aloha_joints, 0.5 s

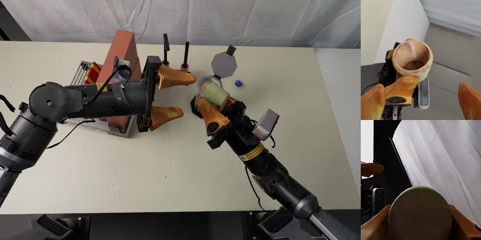R joints 31 60 -26 -11 -54 39, 252 -92 404, 69 61 39, 73 -55 -42, 54. L joints -31 79 -84 -63 54 -43, 233 -31 441, 21 -94 -28, 34 -20 92, 80. Camera 0 1 847, 41 -6 -91, -3 -100 5
[-0.543, 1.374, -1.461, -1.102, 0.936, -0.755, 0.80, 0.537, 1.055, -0.458, -0.196, -0.940, 0.688, 0.54]

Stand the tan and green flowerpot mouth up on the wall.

[-0.543, 1.374, -1.461, -1.102, 0.936, -0.754, 0.81, 0.543, 1.055, -0.473, -0.204, -0.973, 0.693, 0.13]
